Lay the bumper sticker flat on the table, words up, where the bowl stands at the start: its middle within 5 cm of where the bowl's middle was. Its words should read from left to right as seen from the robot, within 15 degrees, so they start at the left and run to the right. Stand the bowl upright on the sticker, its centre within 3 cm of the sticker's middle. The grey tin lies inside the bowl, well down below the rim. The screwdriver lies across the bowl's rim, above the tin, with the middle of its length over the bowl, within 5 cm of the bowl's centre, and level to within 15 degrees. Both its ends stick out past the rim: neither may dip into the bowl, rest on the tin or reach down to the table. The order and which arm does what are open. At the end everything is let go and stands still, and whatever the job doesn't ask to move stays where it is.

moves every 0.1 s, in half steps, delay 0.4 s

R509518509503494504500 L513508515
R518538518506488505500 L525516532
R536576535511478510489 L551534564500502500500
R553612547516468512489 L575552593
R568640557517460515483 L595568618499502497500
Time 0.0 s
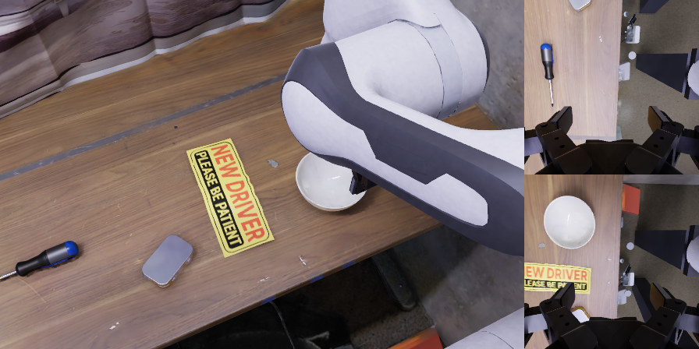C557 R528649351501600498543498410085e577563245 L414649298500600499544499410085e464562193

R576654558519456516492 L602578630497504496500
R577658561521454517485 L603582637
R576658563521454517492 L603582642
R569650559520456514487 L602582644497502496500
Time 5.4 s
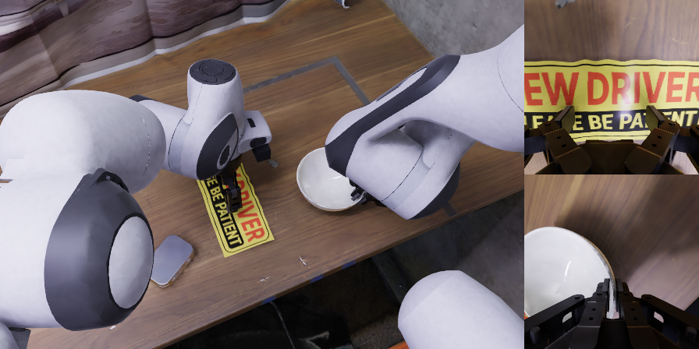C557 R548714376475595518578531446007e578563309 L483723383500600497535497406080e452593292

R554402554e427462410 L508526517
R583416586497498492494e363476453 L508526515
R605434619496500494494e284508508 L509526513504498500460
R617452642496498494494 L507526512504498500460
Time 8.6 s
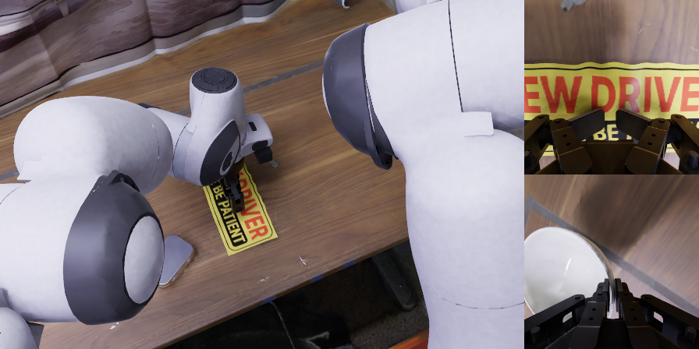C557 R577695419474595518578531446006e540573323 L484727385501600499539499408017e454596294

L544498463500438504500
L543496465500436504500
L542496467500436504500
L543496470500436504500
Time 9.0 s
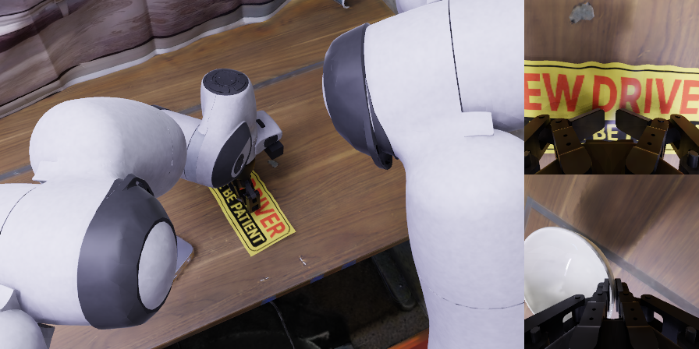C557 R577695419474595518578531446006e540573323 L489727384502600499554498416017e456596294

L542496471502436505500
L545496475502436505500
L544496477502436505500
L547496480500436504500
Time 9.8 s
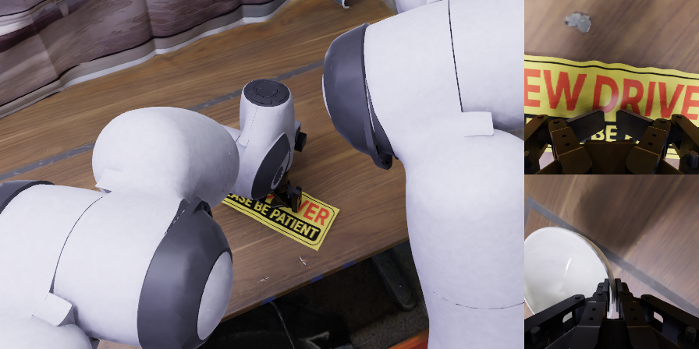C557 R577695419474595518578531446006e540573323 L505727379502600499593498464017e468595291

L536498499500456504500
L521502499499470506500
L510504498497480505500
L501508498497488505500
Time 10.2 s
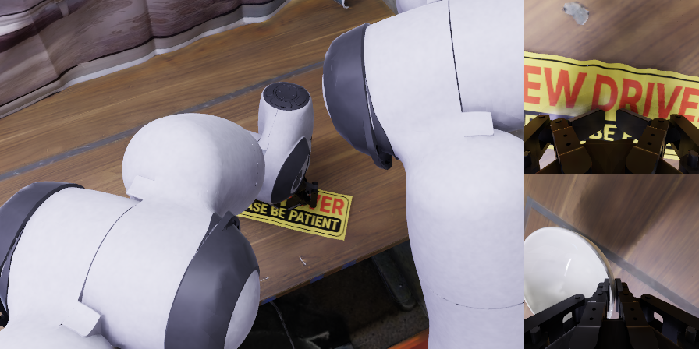C557 R577695419474595518578531446006e540573323 L513727378502600500600498493017e474595290

L499508497497492505500
L499508497497492505500
L499508497497494505500
L499508497497494505500
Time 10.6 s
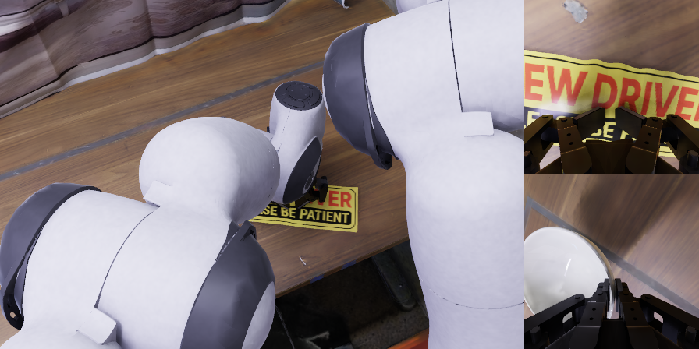C557 R578695419474595518578531446006e540573323 L516725378502600501600498506017e476595289

L499508497
L499506497
L501504498
hold
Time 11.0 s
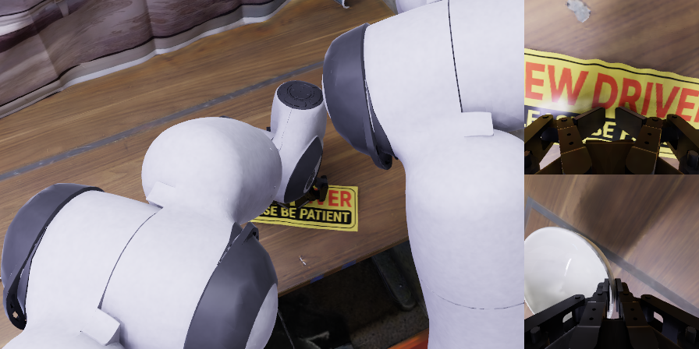C557 R577695419474595518578531446006e540573323 L516726378501600501600499508017e477596289

hold
L500496500
L500496500
L500496500
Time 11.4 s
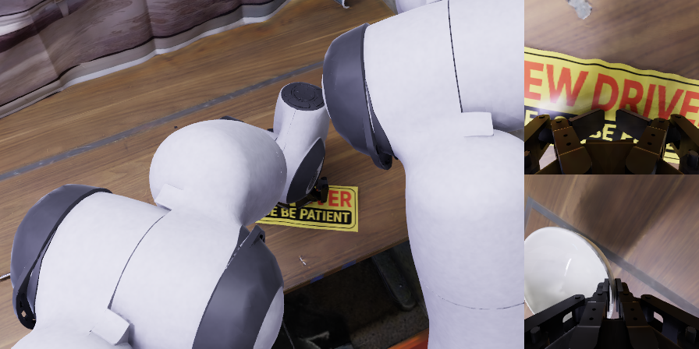C557 R577695419474595518578531446006e540573323 L516727378500600500600500510017e478597289

L500496500
L500496500
L500496500
L500496500
L509498500500492500500
L519500502500484500500
L536500504500470500500
L549502508500460500500
L558506512500454500500
L563512517501452498500
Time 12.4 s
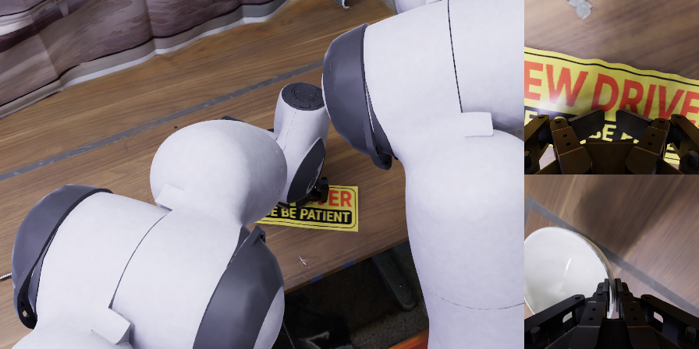C557 R578695419474595518578531446006e540573323 L517727378500600500599500511017e478597289

L562516523501452498500
L560520527500452500500
L558522532500456500500
L559522535500458500500
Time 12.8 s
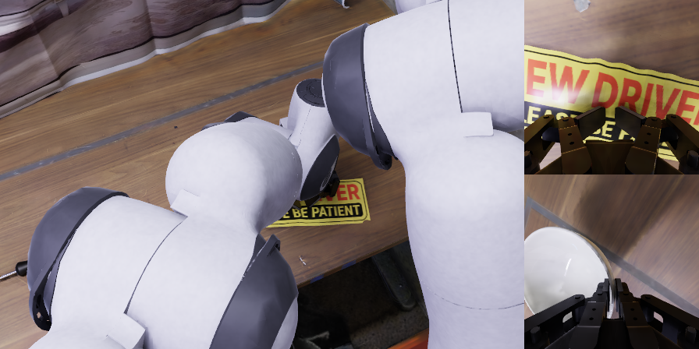C557 R578695419474595518578531446006e540573323 L523725378499600500596501529017e481598288

L554518536501464498500
L547516536501468498500
L530514530501478498500
L517514524500488500500
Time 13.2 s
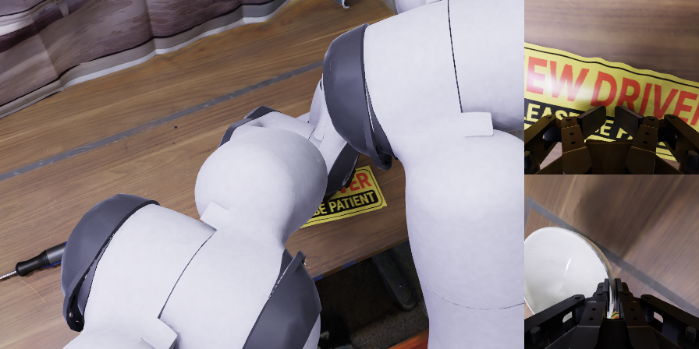C557 R578695419474595518578531446006e540573323 L531725380499600500586501550017e486602288

L508492517500488500500
L502468514501484498500
L496422509501474498506
L488380506501466498506
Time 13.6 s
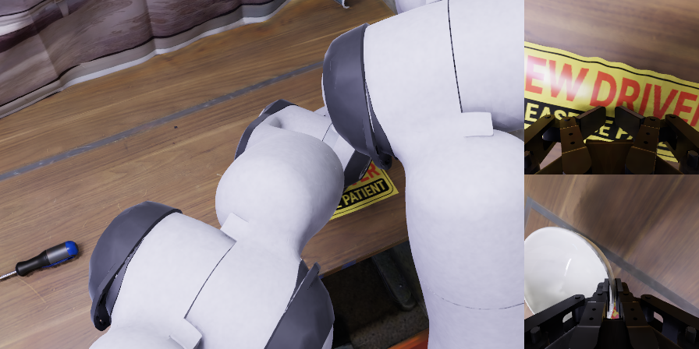C557 R578695419474595518578531446006e540573323 L538725383500600500579501561017e489608289

R488500483 L446366488500456500510
R476502466 L406364473500450500506
R451502435 L359402451498450499508
R427500406 L328442434497450496500
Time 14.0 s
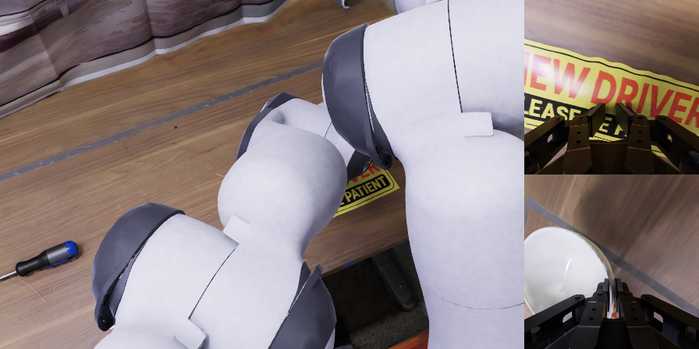C557 R578695419474595518578531446006e540573322 L538721385499600500574501568021e489607288

R406498380 L314472421497452496506
R392496364499502506494 L313488418500452496500
R385494355498502508494e657412366 L318490418501454494506
R382494351499500511494e743424370 L324486419503454495500
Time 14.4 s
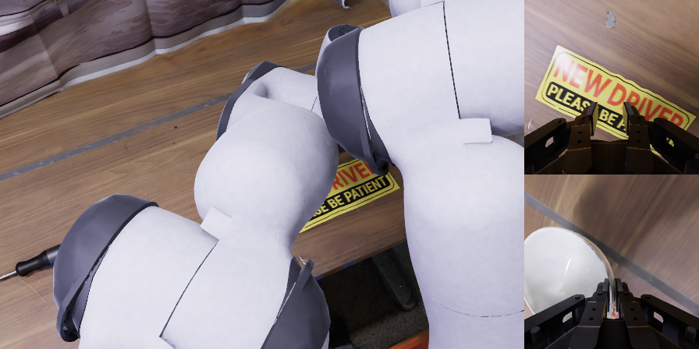C557 R575696415477596518579529446006e539571319 L527705386498600501557501582031e486595284

R380506357501500516494 L328482420505456494507
R375512367505500522494e713466420 L331480422505456494500
R396530411508500526494 L333482423505456494506
R431550454508502520494 L334482426505456494500
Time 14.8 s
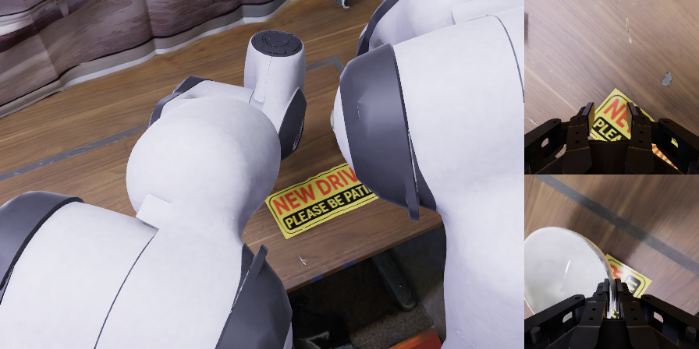C557 R564698397483597517580524445006e543563305 L500704378497600498537503593038e478583278

R466552493507502512494e583528568 L335484428505456494506
R485558513506502505494e571536584 L337484429507456494500
R490560515e564538590 L338486430507456494507
R491562514e558540587 L342486432507456494500
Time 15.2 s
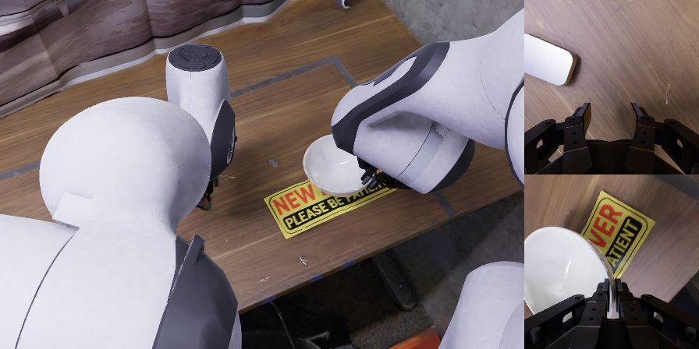C557 R550703377478596515579526445006e565557296 L473703370497600497516503599046e469575273

R492550512e548534571 L343488434506456496506
R490532515 L342488436506454496500
R493510523505498504532 L343490439508454497507
R494498526505498503531 L344492441508456497500
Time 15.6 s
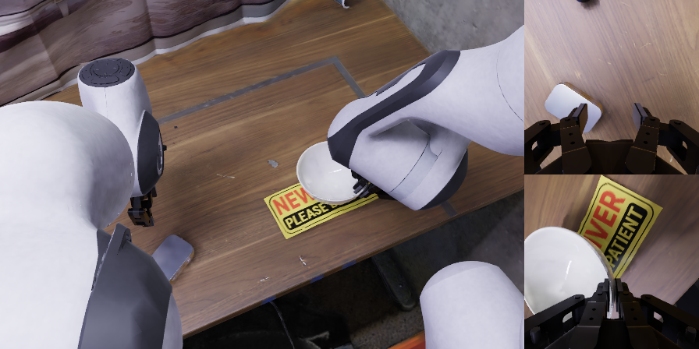C557 R548708376476596517578530444006e572559301 L447702362498600497494503600054e461570269

R493496523503498504530 L366516447508462497505
R494492526504498502521 L386540455506466496500
R503468521504498500515 L433556468505480498500
R509444513501500498506 L464568483504490500500
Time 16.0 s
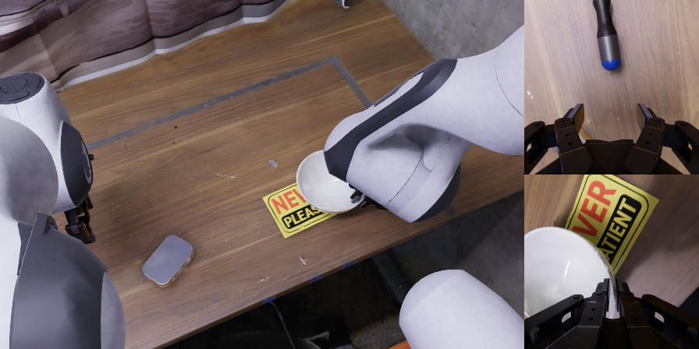C557 R548714374476596516578529444013e576562308 L421701354499600497472503596062e453568267

R494412488497500492509 L489556495
R487392463491500487506 L502540501
R440418440486500478512e112508282 L503522504
R392444415482500474508e095530277 L498510504506502501500
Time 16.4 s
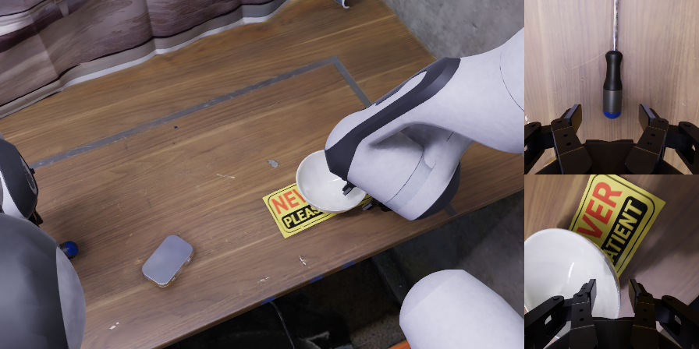C557 R546712377474595517578531446039e577563307 L404704348501600498456502590065e448568268

R347466398479500470512e084548271 L497504501
R307486384476502466506e074566264 L495502496
R274504370473502463510e069582260 L499502493
R248522358470502461505e068598257 L503500495
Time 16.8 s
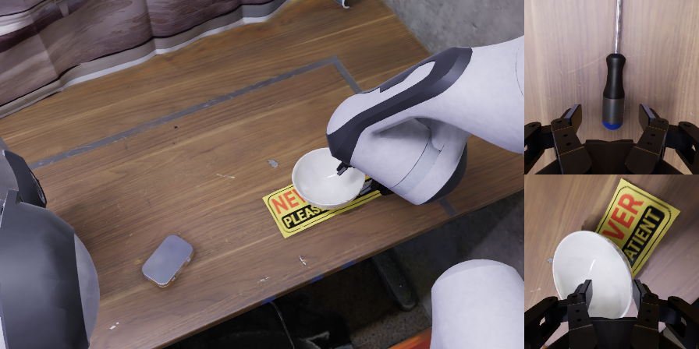C557 R543702379472594520578535448050e575559297 L404710348500600498455502589065e449571272

R227538348469502459511e071612256 L504500495
R209552340466502460506e077628257 L505498498
R195560335464504459511e086642257 L504496500
R184566335463504460506e094656259 L503496499
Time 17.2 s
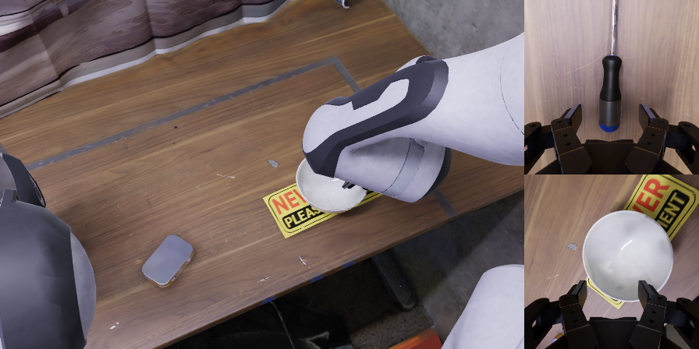C557 R530694378473594520579533449061e570556290 L403710348500600500455500590065e448571272

R235568354468506465510e124646271 L503496499e504498497
R302566381474506470506e153638275 L503496499e504498497
R324564399480506468500e155650257 L503496499
R386556433485506471500e186638256 L501496498e504498497
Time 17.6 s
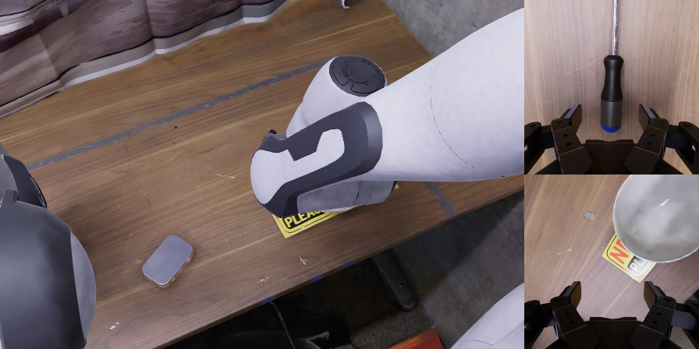C557 R508692370481597515582525449073e560556287 L403711347500600500456500590065e448571272

R420544453490508475500e215626256 Le504500500
R437530466494506480500e244614261 Le504500500
R447516477500502482500e276602272 Le504500500
R451498492506498487500e313590292 Le502500501
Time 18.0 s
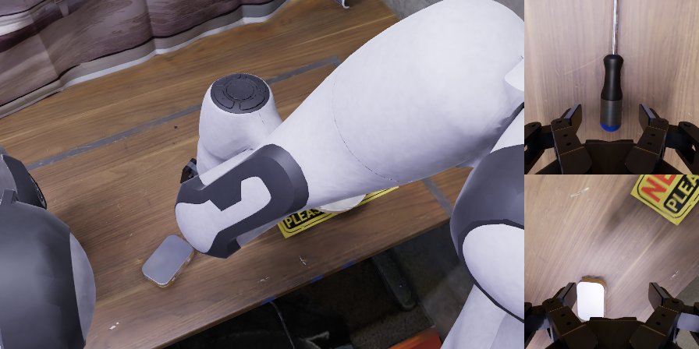C557 R481695356486599506584515448081e548558290 L403710348500600500455500590065e448571272

R395482492512494488500e330598304
R398474500515492492500e377580349 Le501502503
R425486500513494491500e419558404 Le501502503
R482510500506498487500e455534459 Le499502502
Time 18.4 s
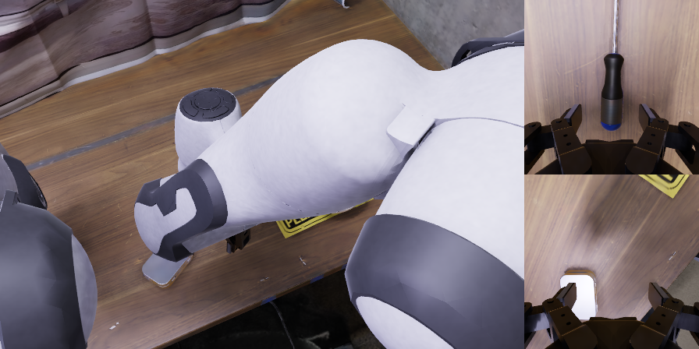C557 R479703350494600495582503443081e533561284 L403710348500600500456500590065e449571272

R522522504499504488500e479514497 Le499502502
R531524499494508490500e496500518 Le499502502
R498546486492506489500
R490544480491504491500e474516521 Le499502502
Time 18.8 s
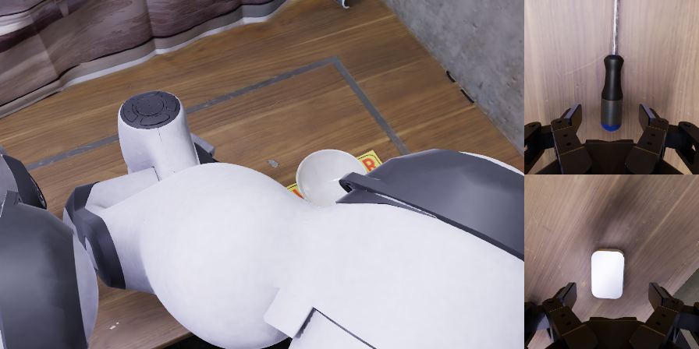C557 R462698349493600503585507448081e519568267 L403710347500600500456500590065e449571272

R483534479494502493500e483508521 Le499502502
R488518488498502495500e495502520 Le499502502
R494510495e504494524 Le499502502
R497506496e511490528 Le499502502
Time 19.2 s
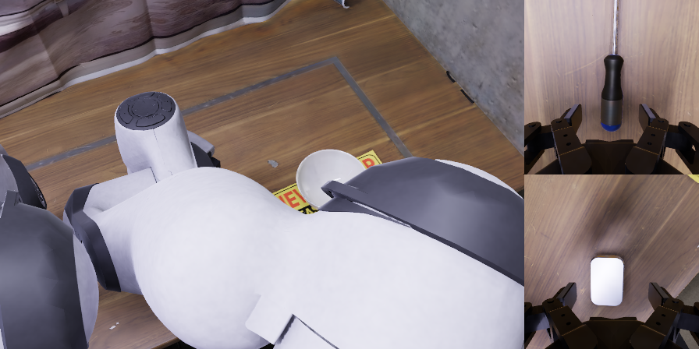C557 R464700350496600502584504446081e517570267 L403710347500600500456500590065e449571272

R465526486497500496500
R463524485e485510522 Le499502502
R468538487
R485532495e482514516 Le499502502
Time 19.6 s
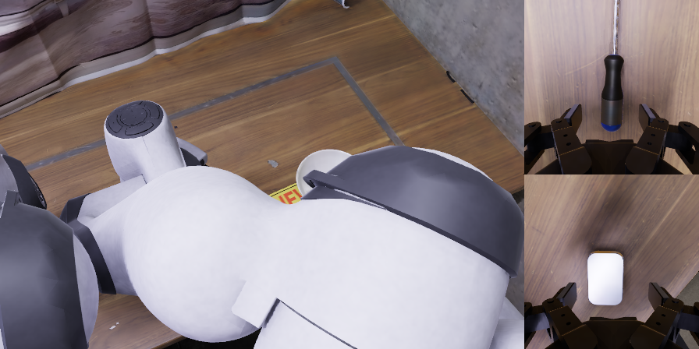C557 R462703349499600501584501446081e515571270 L403710347500600500456500590065e449571272

R496544503
R501536507
R503528508
R501522507
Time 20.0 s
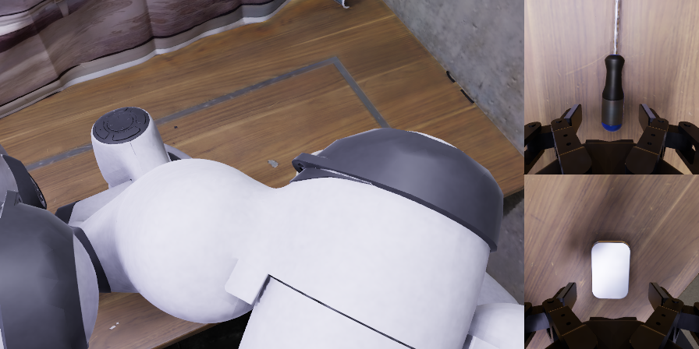C557 R457706346499600499584500446081e514571273 L403710347500600500456500590065e449571272

R500516504
R500516504
R500516504
R501514503
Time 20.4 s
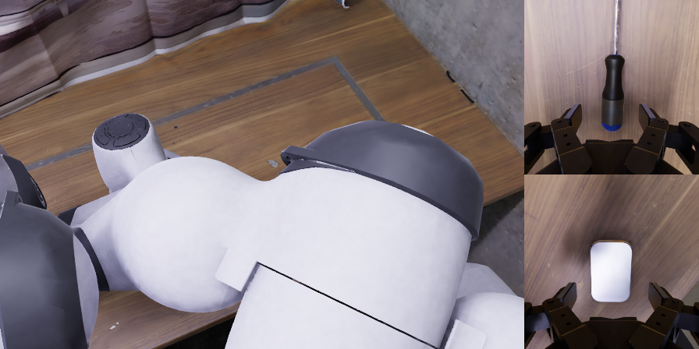C557 R457709346499600498584500446081e513572275 L403710347500600500456500590065e449571272

R501512503
R499506502
hold
hold
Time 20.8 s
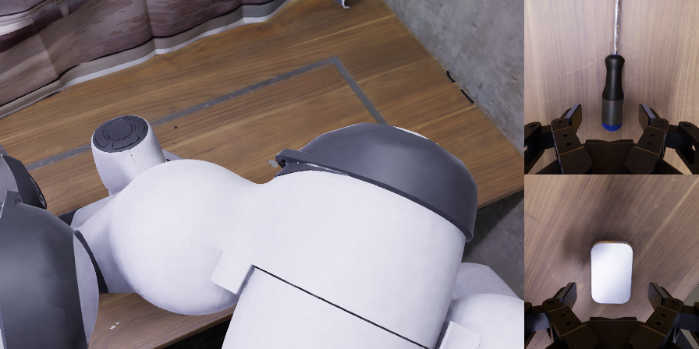C557 R457710346500600499584500446081e512573275 L403710347500600500456500590065e449571272

R498496499
R499496497
hold
hold
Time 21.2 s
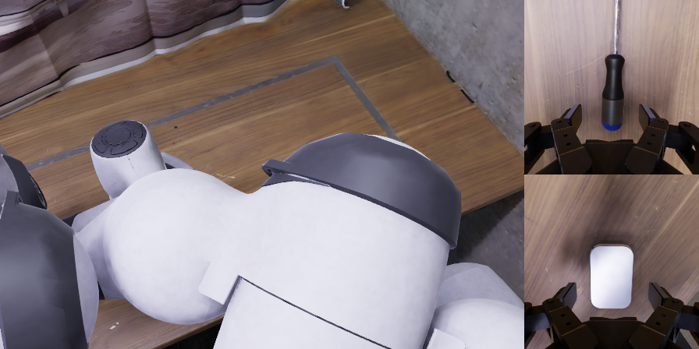C557 R458711347501600500584499446081e510574274 L403710347500600500456500590065e449571272

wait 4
Re517486524
Re531476550
R504498497e545468572
R505494498e558464587
R505490498e567464592
R506488496e568468590
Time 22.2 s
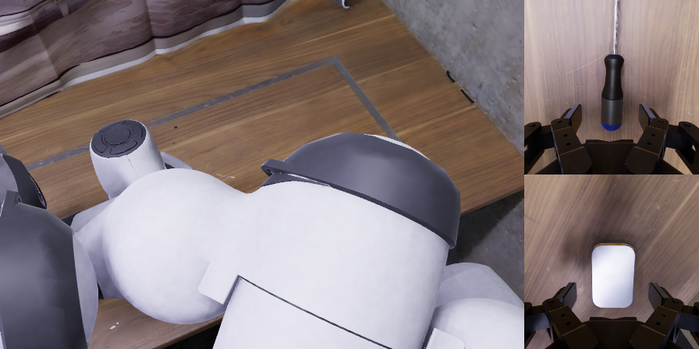C557 R457711347501600500584500446081e511574276 L403710347500600500456500590065e449571272

R504492495
R505500494
R503510493
R499516493
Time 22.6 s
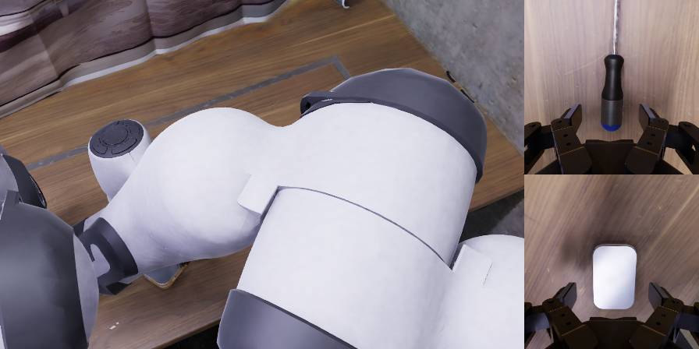C557 R457711347501600500584499446081e516570286 L403710347500600500456500590065e449571272

R497518496
R497514505
R498510513
R499508515
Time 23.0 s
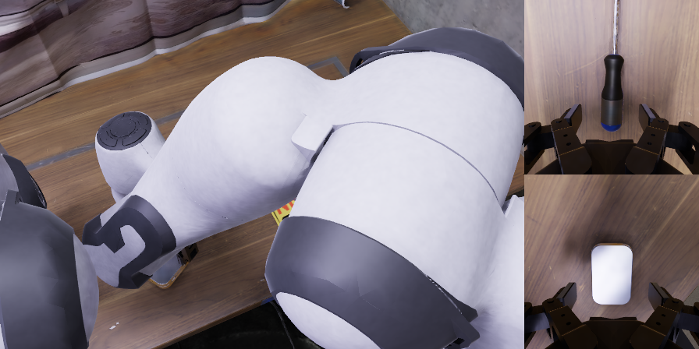C557 R458709347499600499584500446081e523567292 L403710347500600500456500590065e449571272

R497504512
R494500508
R492500503
R493498501
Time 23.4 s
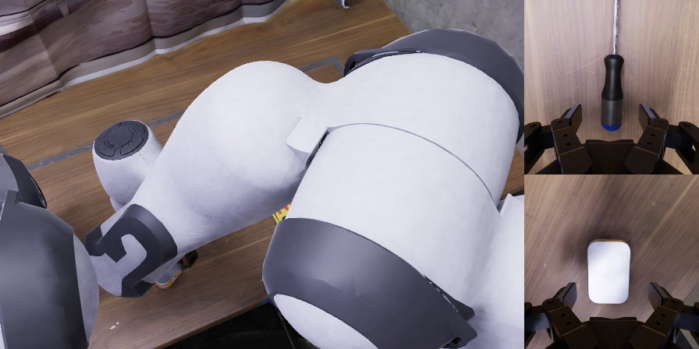C557 R458710345500600500584500446081e522567293 L403710347500600500456500590065e449571272

R498500499
hold
R502500496
R502498496
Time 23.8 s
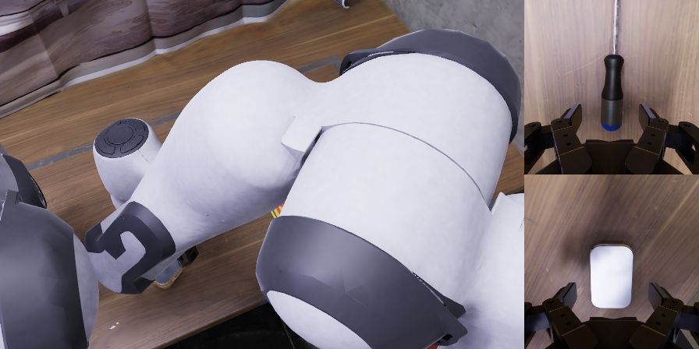C557 R458711347500600500584500446081e522568293 L403710347500600500456500590065e449571272

R502498496
R502498496
R502498496
R502498496
R502498496
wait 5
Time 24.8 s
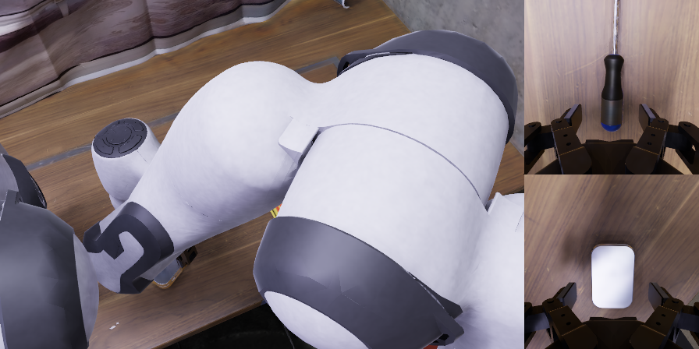C557 R457711347500600500584500446081e521568293 L403710347500600500456500590065e449571272

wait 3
R498516504 L497516505500504500500
R497534505 L496534509500508500500
R497554507 L495552511500508500495
R495570506 L495564511500506500495
R491576509 L494566513502504501495
R490578511 L494564513
R490560513 L493546514505504503500
R489542515 L491530514505504503500
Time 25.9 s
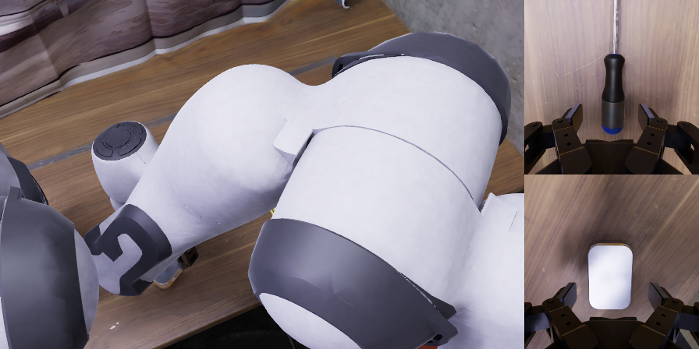C557 R458713346502600499584498446081e520569293 L404713347501600498457502590062e448573274

R489526515502502505460 L491514514505502503460
R490516513501502507460 L493506514508502502460
R490512511501500507460 L494502513508502502460
R491514509501500507460 L495504511508502502460
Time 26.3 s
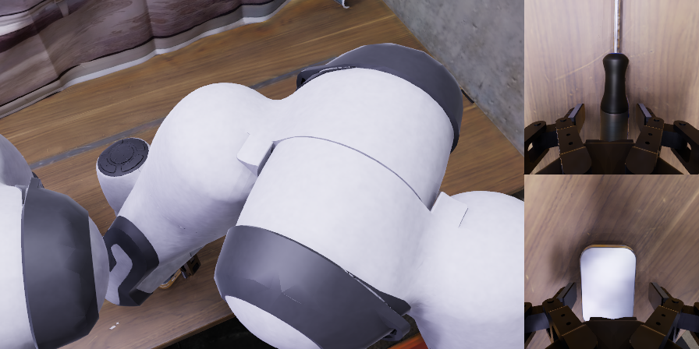C557 R458721346503600499584497446081e515573295 L404721347501600497458503591058e448577279

R497514507502500505460 L497504507505502503464
R500516504501500503460 L498506504502502501469
R502494501502500501460 L500484500502502501469
R504472500 L501464498500500500469
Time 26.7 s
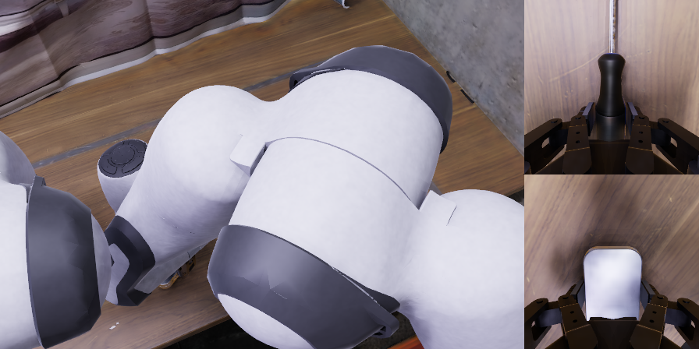C557 R457722347501600499584498446060e514574296 L403722348501600498458502591034e448578280

R507428499 L501422498
R511384501 L502380496
R541350513 L503348493
R572332516 L510334487
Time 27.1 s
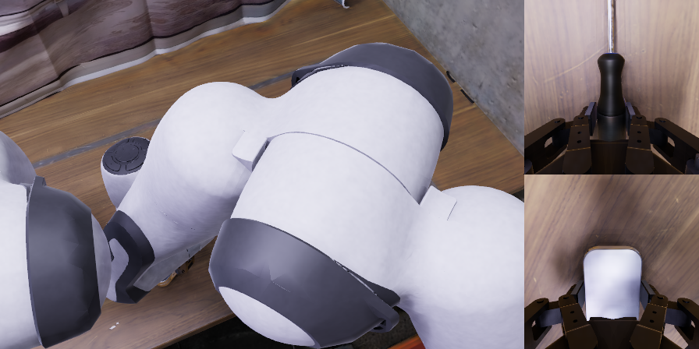C557 R456722348499600499584500445059e514574297 L403722349500600500459500591032e448578280

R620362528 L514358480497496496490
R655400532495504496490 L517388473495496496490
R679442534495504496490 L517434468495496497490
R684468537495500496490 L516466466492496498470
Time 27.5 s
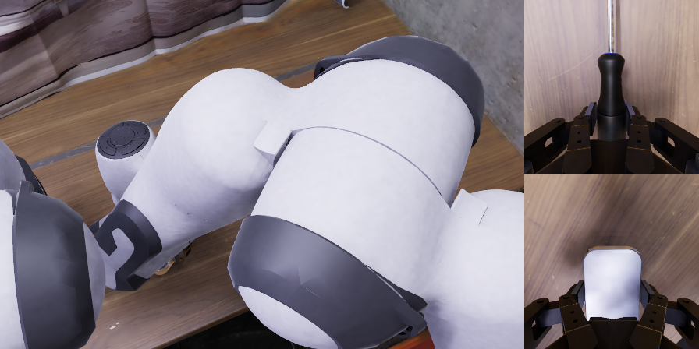C557 R456712352499600501585502447059e519570295 L401710352499600501461498592032e448573275

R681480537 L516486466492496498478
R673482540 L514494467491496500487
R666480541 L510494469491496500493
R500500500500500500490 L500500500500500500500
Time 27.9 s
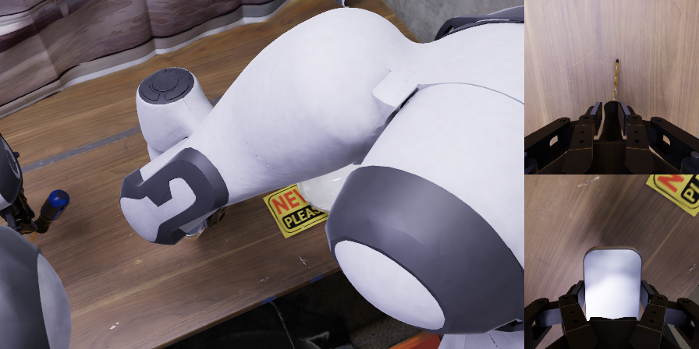C557 R474700361499600502584502445059e535562294 L401695353500600503461497592017e447566265

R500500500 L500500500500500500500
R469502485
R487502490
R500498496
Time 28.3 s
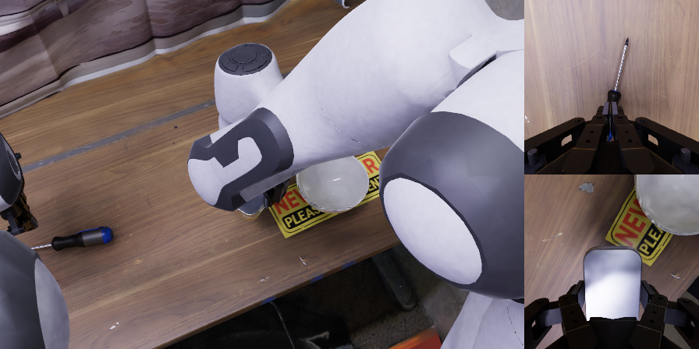C557 R499700371501600500583499444059e543560296 L402695352500600502461498592002e448566264

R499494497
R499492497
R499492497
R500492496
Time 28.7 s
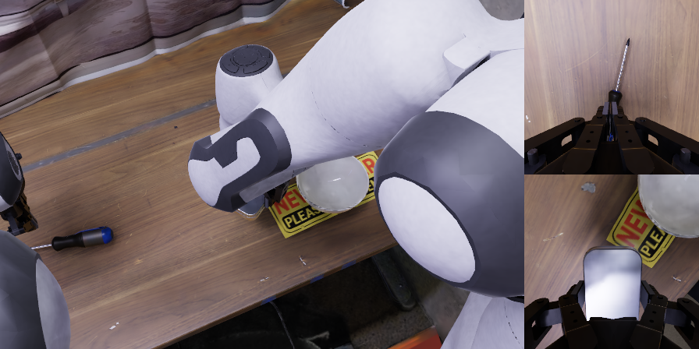C557 R497701370501600501584500446059e543560297 L402695351500600501461499592002e448566264

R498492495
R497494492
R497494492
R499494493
